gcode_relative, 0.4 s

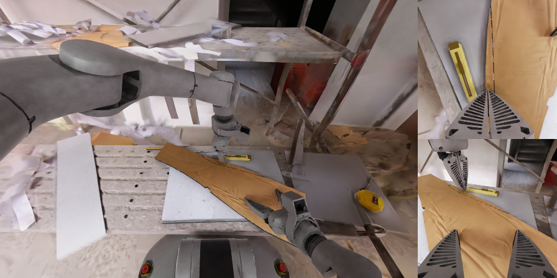R 346 -183 27, 79 21 -58, 26 -97 0, 119. L 509 -44 39, 0 -4 -100, -94 33 -1, 0. Base. Camera 50 23 629, 71 -1 -71, -1 -100 0

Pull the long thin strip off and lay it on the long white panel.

T1 G91 G1 X1.0 Y1.6 Z1.1 A0.1 B-0.2 C0.1 S118.7
T2 G91 G1 X-1.0 Y0.3 Z-1.7 A0.0 B0.1 C0.1 S0.0
